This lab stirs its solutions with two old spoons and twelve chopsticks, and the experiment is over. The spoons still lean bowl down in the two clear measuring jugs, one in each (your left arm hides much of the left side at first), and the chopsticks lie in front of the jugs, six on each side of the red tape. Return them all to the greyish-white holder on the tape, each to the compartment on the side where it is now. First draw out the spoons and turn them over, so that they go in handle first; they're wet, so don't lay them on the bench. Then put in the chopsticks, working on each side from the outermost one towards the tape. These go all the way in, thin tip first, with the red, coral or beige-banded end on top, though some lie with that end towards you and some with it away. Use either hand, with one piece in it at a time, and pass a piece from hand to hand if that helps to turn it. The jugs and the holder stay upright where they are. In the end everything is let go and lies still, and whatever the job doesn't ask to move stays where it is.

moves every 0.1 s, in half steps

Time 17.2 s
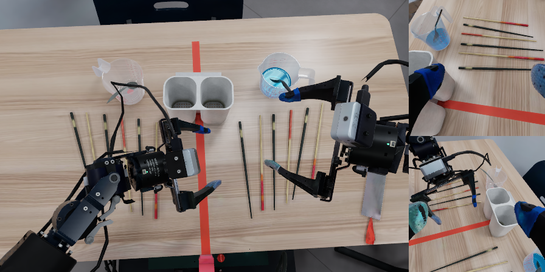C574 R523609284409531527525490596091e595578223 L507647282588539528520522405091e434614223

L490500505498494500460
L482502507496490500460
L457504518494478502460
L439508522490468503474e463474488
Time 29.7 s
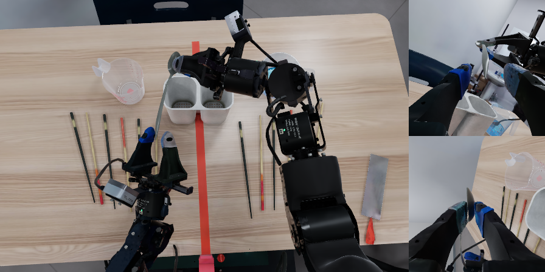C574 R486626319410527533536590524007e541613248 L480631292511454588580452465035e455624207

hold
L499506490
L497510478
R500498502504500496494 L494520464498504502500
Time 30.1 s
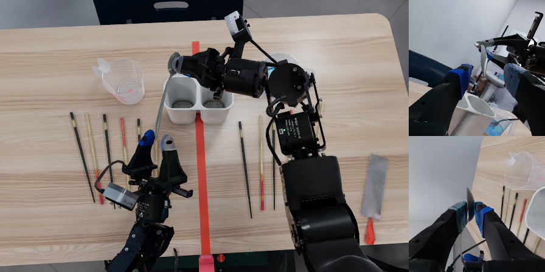C574 R486626319410528532537590525007e541613248 L480631289511453588580452464035e455623205

R498496504508500494494 L489528453496506504500
R494490508517500487494 L480524461491510510500
R493486512525500481494 L478518471489514513500
R491480514529500478494 L473508480489518515500
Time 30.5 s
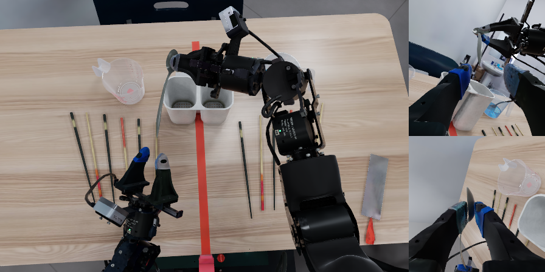C574 R485625321413533536546582534007e541613249 L478635283522459589579454460035e449621201

R491480516531500476494 L471504484487520515500
R491480514531500476494e519492511 L471502486487518515500
R491480514531500478494e523490511 L469500486489518517500
R497484514531500476494 L471500486489518517500
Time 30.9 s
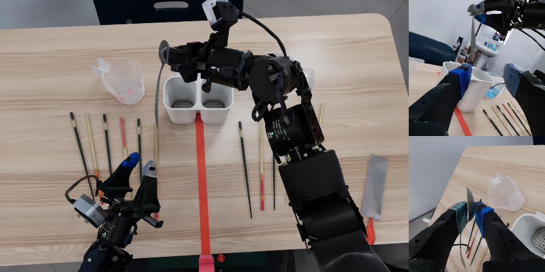C574 R482621323418538543557565551007e543611250 L473636280537470588578458453035e438616198

R499484516532500474494 L469500486489518517500
R495482514531500476494 L471500486489518515500
R493482514531500476494 L471500486487518515500
R493484512531500476494 L473498488487518517500
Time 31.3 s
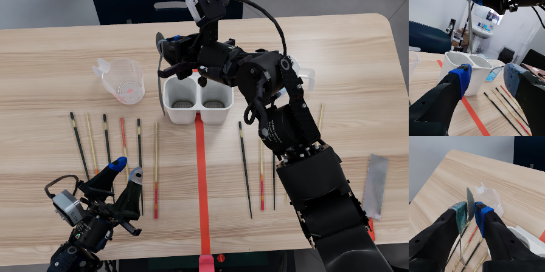C574 R481619326425542552566542562007e544610252 L469636278551481584575461446035e429609197

R495484514531500476494e517488513 L473496486489518517500
R495488512531498478494e519488511 L473494486489518517500e447448515
R499492512533498476494 L473496486487518517500e449444519
R499500510529500478494 L477494485487520517500
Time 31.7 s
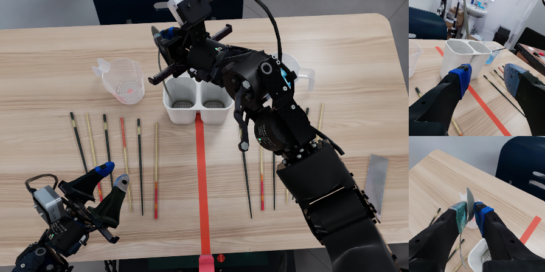C574 R479617328432541560571516569007e546609253 L464635275562494578572464441035e420600198

R498506508525500481494 L479492489491516514500
R498506506521500485494 L482494491493512512500
R500510504517500487494 L484494493493510510500
R502514504515500489494 L486492493494510508500
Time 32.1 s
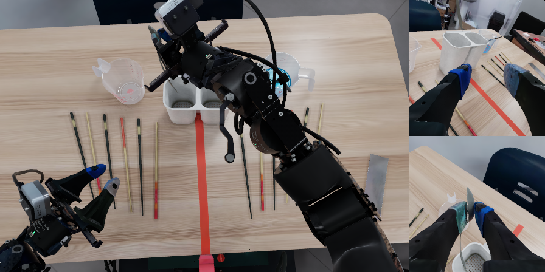C574 R478617329435538566571499570007e546609253 L461634273569502573569466436035e416593200

R502516504513500489494 L486492493494508508500e479462519
R502518504513502489494 L486492493494508508500e481460519
R504516504511502491494 L490494495496508508500
R502510500e510496503 L494492502
